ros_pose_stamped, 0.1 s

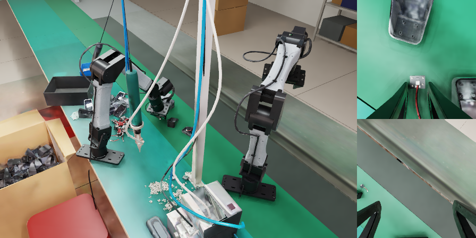R 276 -360 329, 50 -1 -87, -3 -100 -1, 98. L 339 150 14, 40 -4 -92, -8 -100 1, 29. Camera -738 -247 882, 76 22 -61, 28 -96 0
right_pose: {position: {x: 0.2756, y: -0.3597, z: 0.3289}, orientation: {x: -0.966, y: 0.014, z: -0.259, w: 0.000}}
right_gripper: {position: 0.0982}
left_pose: {position: {x: 0.3392, y: 0.1503, z: 0.0144}, orientation: {x: 0.978, y: -0.041, z: 0.203, w: 0.013}}
left_gripper: {position: 0.0289}

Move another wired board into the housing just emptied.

right_pose: {position: {x: 0.2756, y: -0.3596, z: 0.3290}, orientation: {x: -0.966, y: 0.014, z: -0.259, w: 0.000}}
left_pose: {position: {x: 0.3403, y: 0.1505, z: 0.0194}, orientation: {x: 0.986, y: -0.041, z: 0.161, w: 0.012}}
left_gripper: {position: 0.0295}
